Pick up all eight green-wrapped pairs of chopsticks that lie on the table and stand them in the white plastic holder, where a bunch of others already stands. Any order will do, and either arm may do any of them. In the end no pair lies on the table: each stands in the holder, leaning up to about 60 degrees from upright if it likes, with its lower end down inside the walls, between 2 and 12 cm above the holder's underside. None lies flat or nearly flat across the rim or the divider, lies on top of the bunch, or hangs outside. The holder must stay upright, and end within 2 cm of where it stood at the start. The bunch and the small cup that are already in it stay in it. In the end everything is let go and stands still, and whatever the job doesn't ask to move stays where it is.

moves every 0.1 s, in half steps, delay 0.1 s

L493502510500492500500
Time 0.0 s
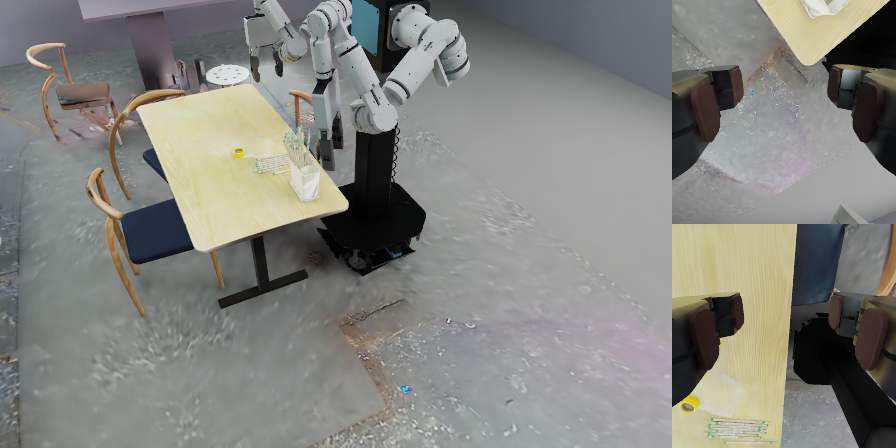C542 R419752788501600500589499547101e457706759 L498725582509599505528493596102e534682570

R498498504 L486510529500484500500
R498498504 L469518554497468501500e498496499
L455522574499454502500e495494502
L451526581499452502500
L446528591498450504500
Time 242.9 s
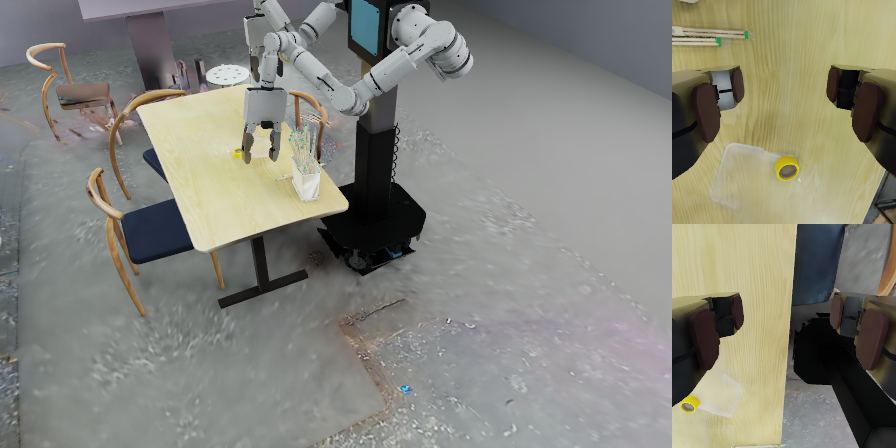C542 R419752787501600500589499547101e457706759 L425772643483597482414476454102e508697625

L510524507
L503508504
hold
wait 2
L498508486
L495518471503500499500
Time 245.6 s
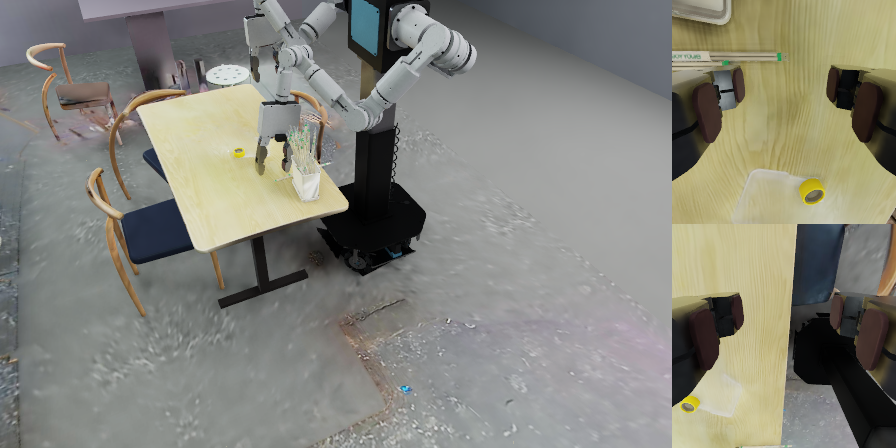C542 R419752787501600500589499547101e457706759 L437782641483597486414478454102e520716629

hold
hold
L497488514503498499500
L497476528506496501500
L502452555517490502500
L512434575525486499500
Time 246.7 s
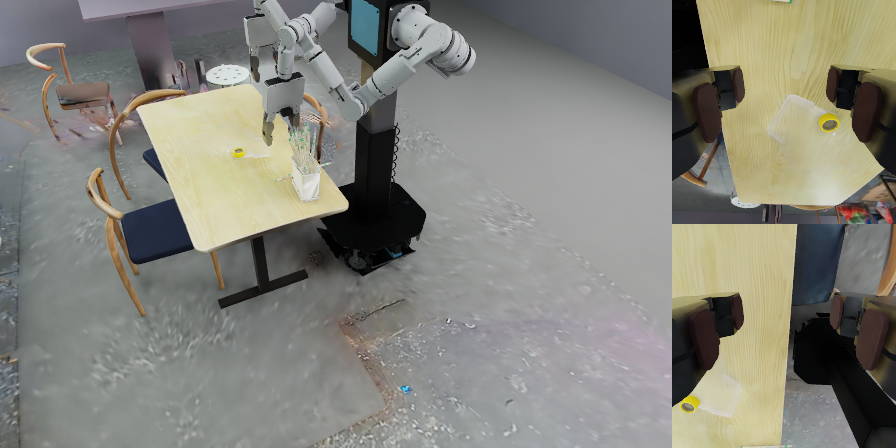C542 R419752787501600500589499547101e457706759 L446756664487597522414500448102e515710634

L557412519543536508500
L559424507542538514500e517508426
L561430499544540519500e530518408
L563444482540540527500
L563452482542538532500
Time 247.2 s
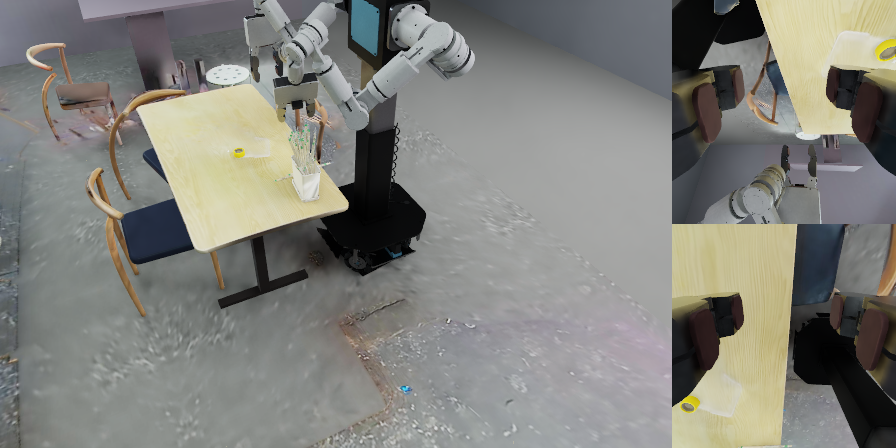C542 R419752787501600500589499547101e457706759 L460736670493581559402505481102e518710622

L563462480541534538500e570556439
L563472477540530545500e582562442
L564488474539522548500
L563494477540516551500
L561510481535508555500
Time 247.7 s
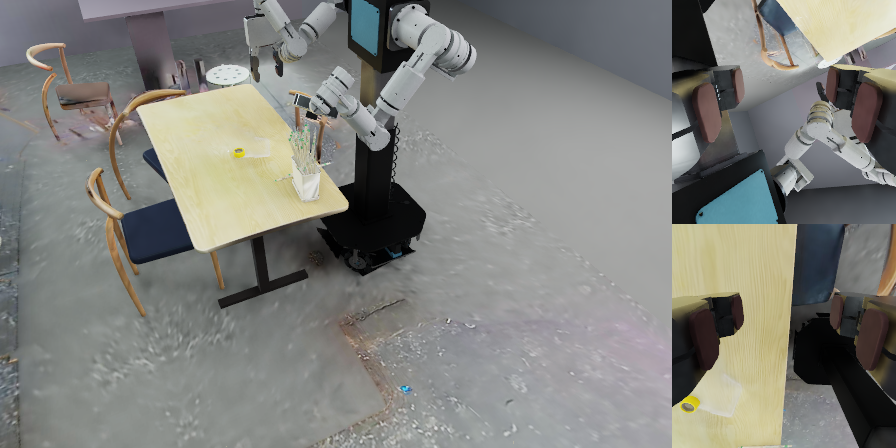C542 R419752787501600500589499547101e457706759 L479725664489546588409460510102e538725612

L560522483534502557500
L559546493533490554500
L555566502531480551500
L545590518525468539500
L535604528522462529500
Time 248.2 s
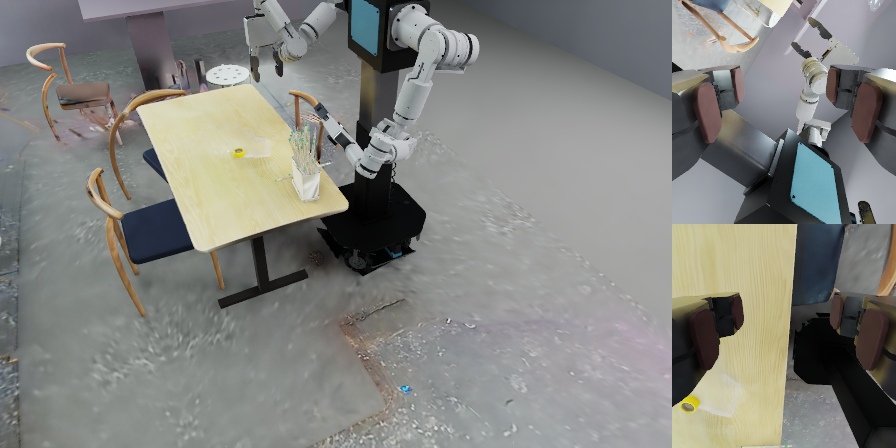C542 R419752787501600500589499547101e457706759 L493736663468509594443418489102e566743628

L526614537515458514500e623516630
L515614541511456505500e614498630
L514614545507454499500
L506610543504450496500
L501602534496442496500
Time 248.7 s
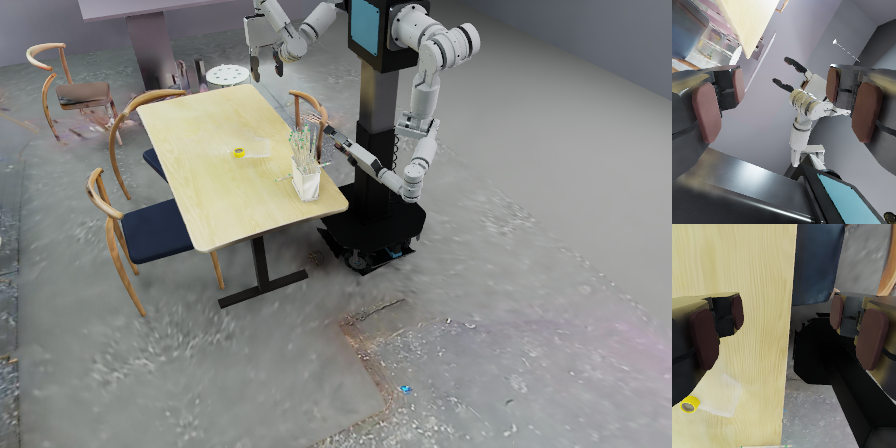C542 R419752787501600500589499547101e457706759 L497765672433495574465414463102e595743662

L499594529491438496500e671416623
L506576519480440499500
L515564514473442500500
L507542495467442504500e619408543
L506532487462446501500e584430524
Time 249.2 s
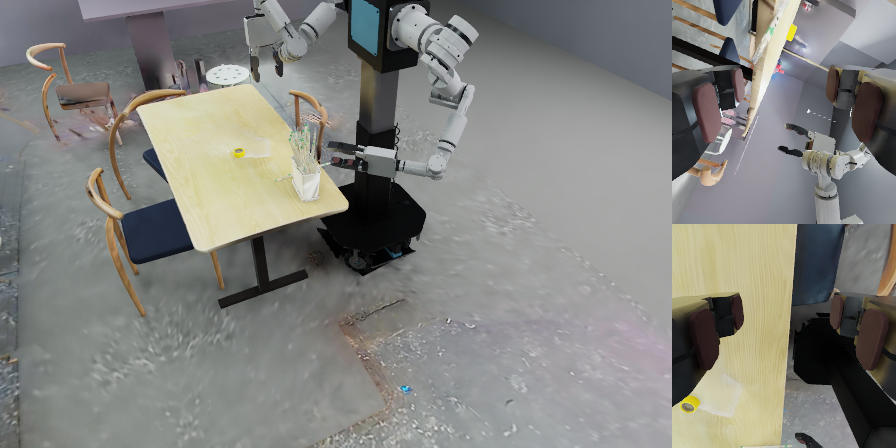C542 R419752787501600500589499547101e457706759 L495785673403502525490405469102e628723689

L503520481462458499500
L497508479464466500500
L490504479474476498500e514492498
L485502490487488498500e511500492
L493498496494496499500
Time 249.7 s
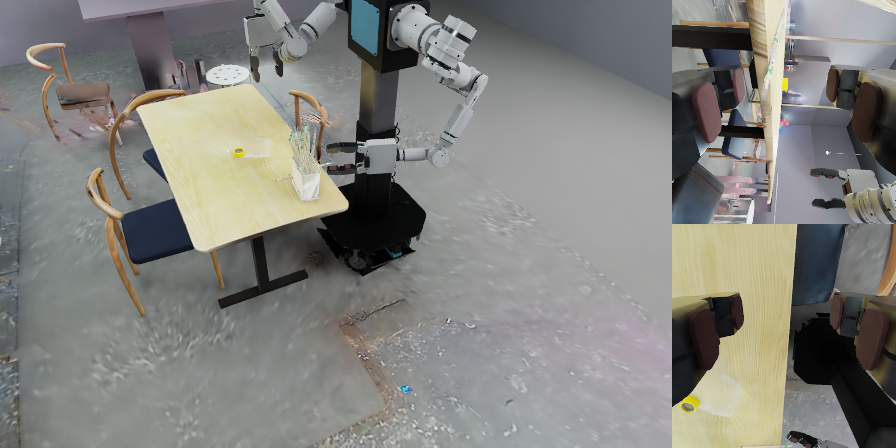C542 R419752787501600500589499547101e457706759 L493788667400503491497400499102e638714693

hold
hold
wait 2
L494508499500500500477
L487516498500500500477
L486520497500500500477e504526469
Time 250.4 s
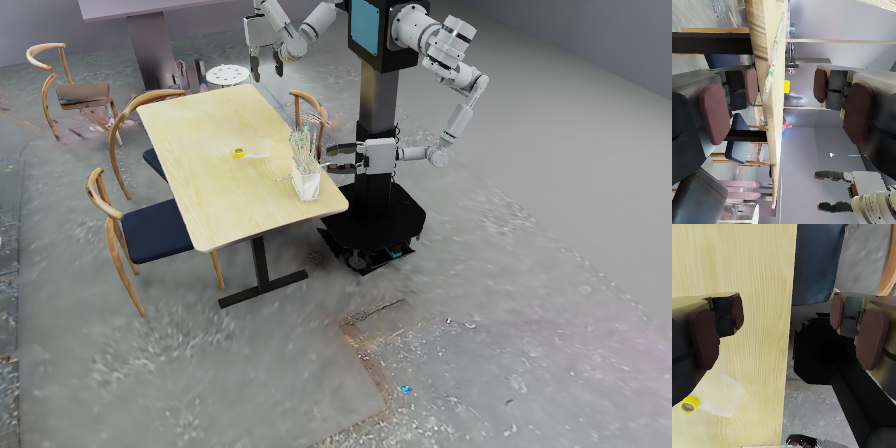C542 R419752787501600500589499547101e457706759 L492789667401504490496400500074e639715692

L482520496500500500480e509530460
L487518500500500500484
L491512500500500500483
L496506500500500500494e514516467
L498500499500500500491e522514460
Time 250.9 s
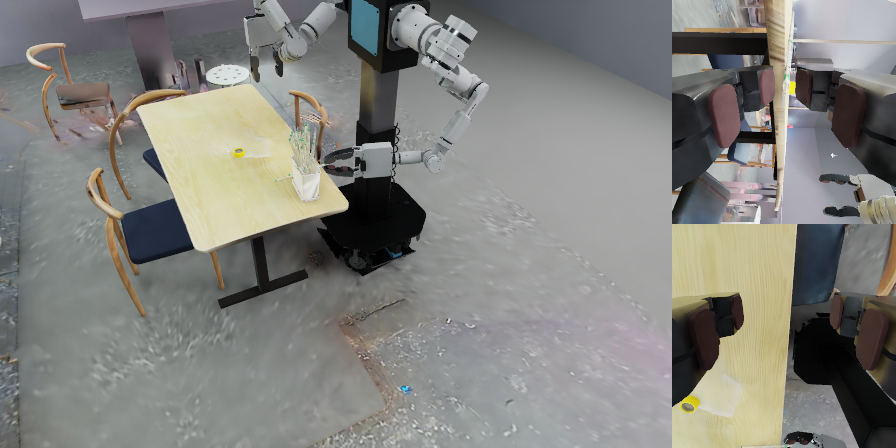C542 R419752787501600500589499547101e457706759 L489793666401504490496400501027e639720687

L502502505502502501496
hold
Le513508473
Le518508469
L500500504
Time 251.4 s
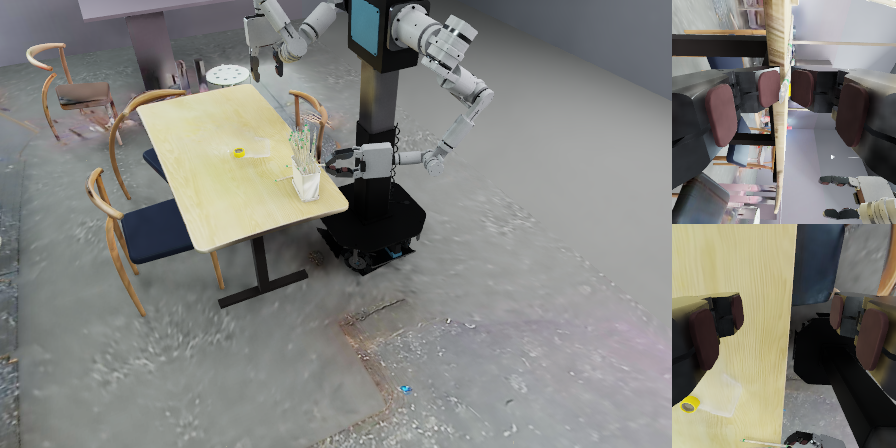C542 R419752787501600500589499547101e457706759 L489793666401504490496400500016e642722680

L499500502
L496496507
L492492512
L493484514e514496489
L494476513e519494489
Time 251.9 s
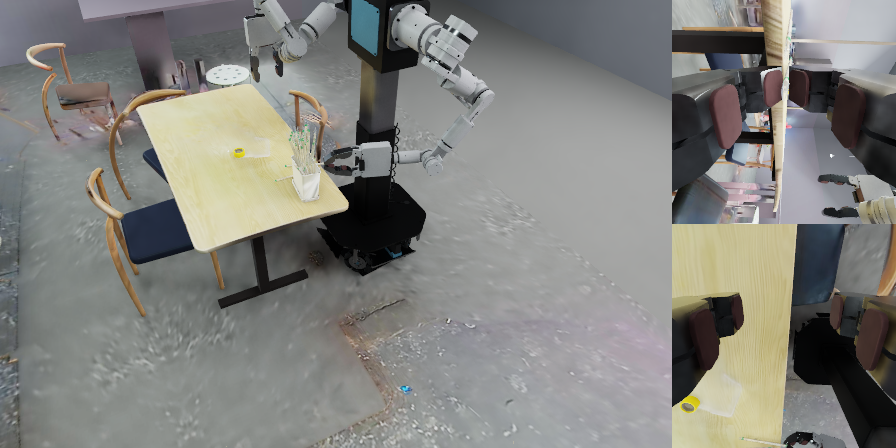C542 R419752787501600500589499547101e457706759 L487792668401503490497400500017e642722679

L497484510
L500496504
hold
hold
L504488497497506501500
L505474494496512503500
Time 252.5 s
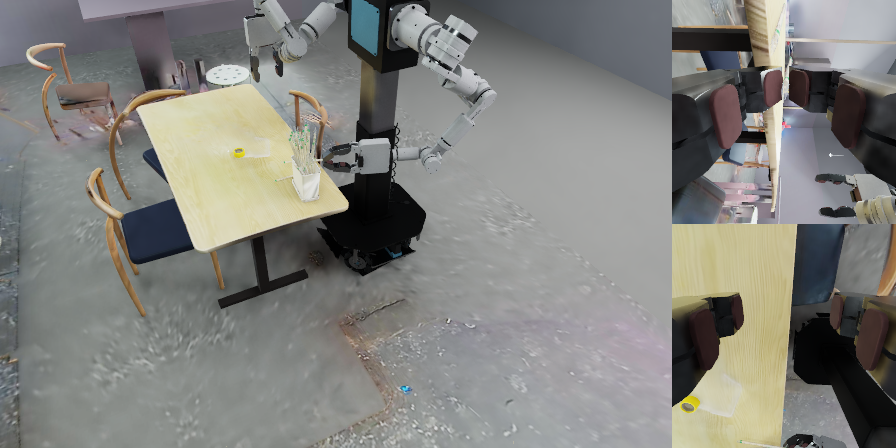C542 R419752787501600500589499547101e457706759 L487789669400503491497400501017e645721676

L512464477495528506500
L517460466492542507500
L518464455489550504500
L516466450490550502500
L512468444490550497500e489482274
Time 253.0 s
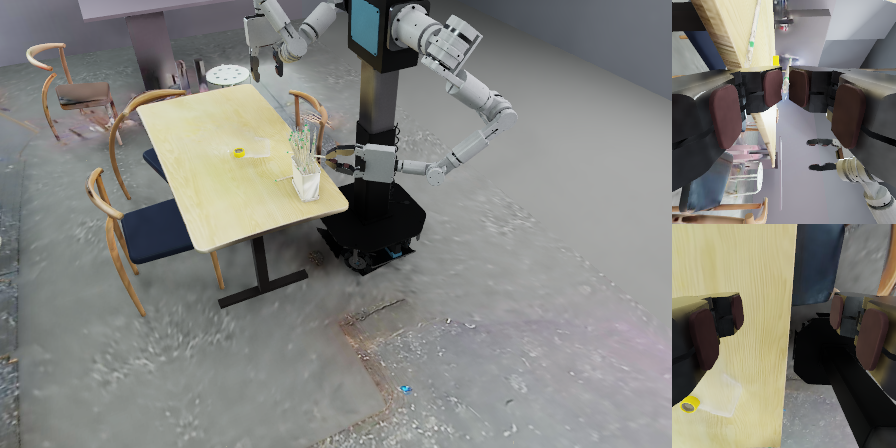C542 R419752787501600500589499547101e457706759 L491781661403500523501400506017e654723639

L509472442492550494500
L506470438489548490500
L504470437489548486500
L503466439487546485500
L501464436485544486500e398414349
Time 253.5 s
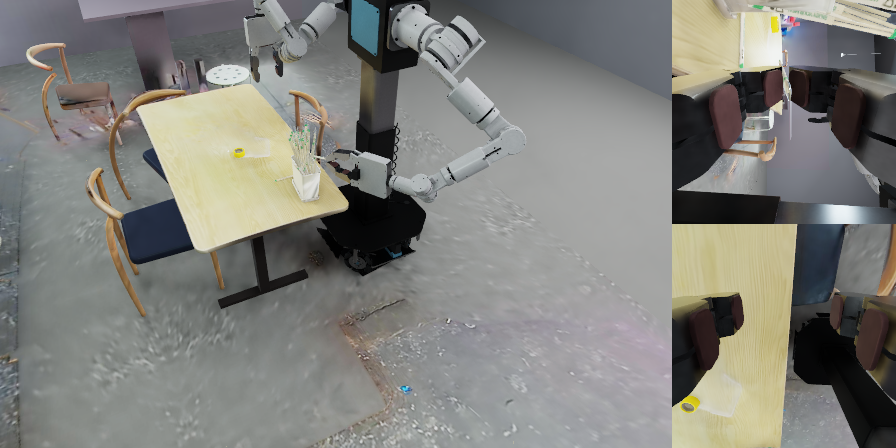C542 R419752787501600500589499547101e457706759 L493772645422511562496401512017e641711584

L501460436485544486500
L497456434485544486500
L495448433483544489500
L491440433483542494500
L490430435484542496500
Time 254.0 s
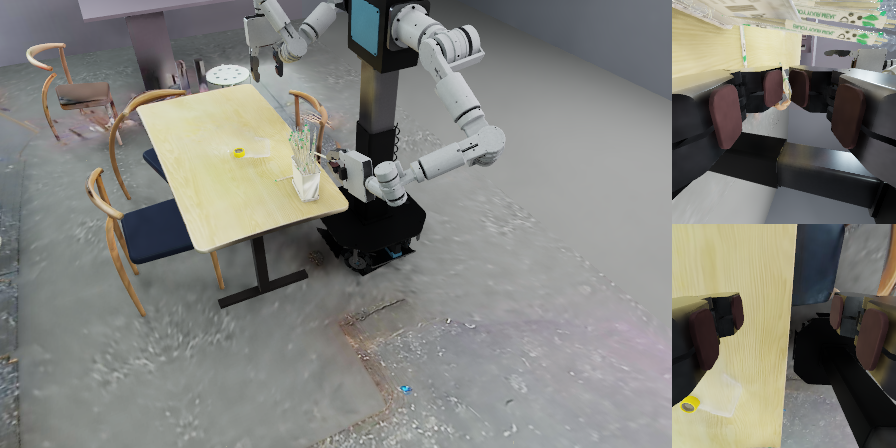C542 R419752787501600500589499547101e457706759 L495762630457529585490404528017e612694557

L490424439485540499500
L488416443485538504500
L492412445486538506500
L493406447487536509500
L494402453487532509500
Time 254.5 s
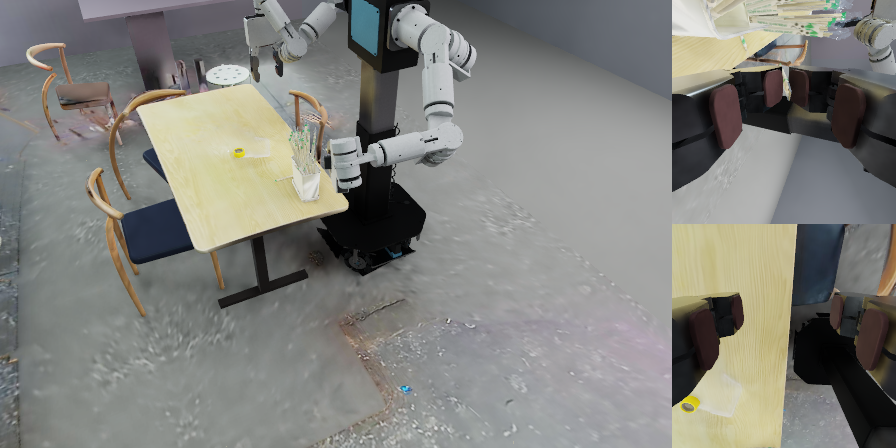C542 R419752787501600500589499547101e457706759 L496743614490542590501410543017e579687552

L498398454482526509500
L497396456479522510500
L500396460475514505500
L498396463472506502500
L499410470467494495500e497440496
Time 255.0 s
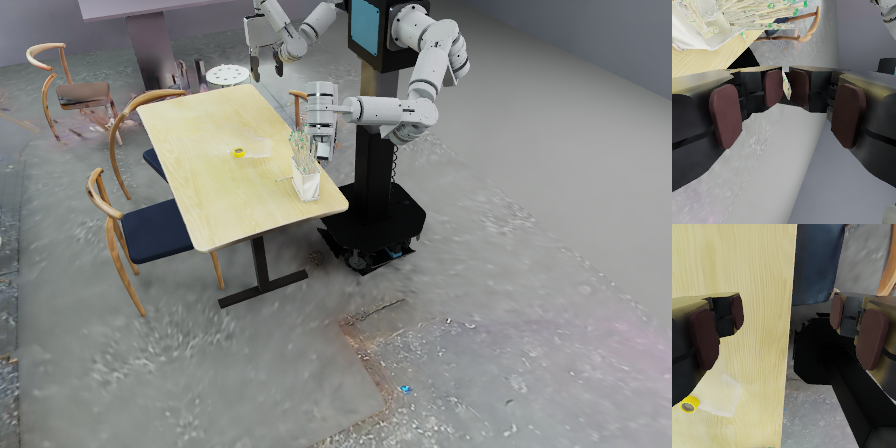C542 R419752787501600500589499547101e457706759 L496718603505559581514420558017e560668552

L495422478466480488500e504452496
L494442486470474485500
L493460492473468482500
L493476496476466481500e503484499
L496484498478464480500e491496505
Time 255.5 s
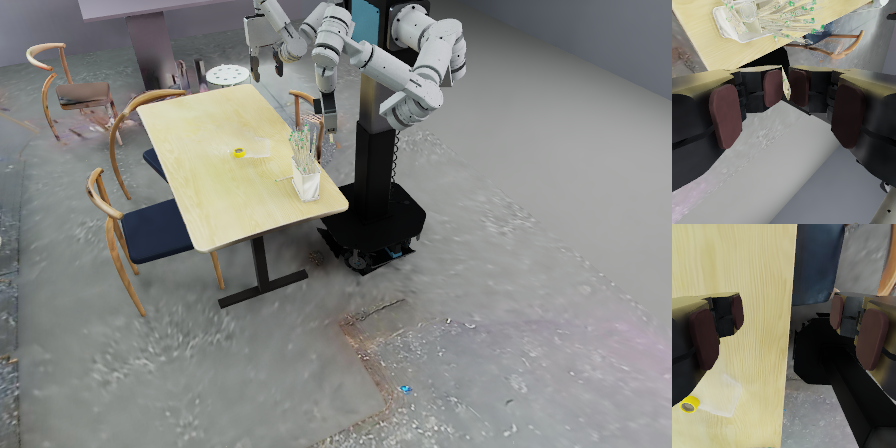C542 R419752787501600500589499547101e457706759 L494703598500580560486440579017e561655551

L491490505483462480500
L491498505484462479500
L493504505484462479500e480502508
L495506506485460481500e472514511
L489506513487462482500
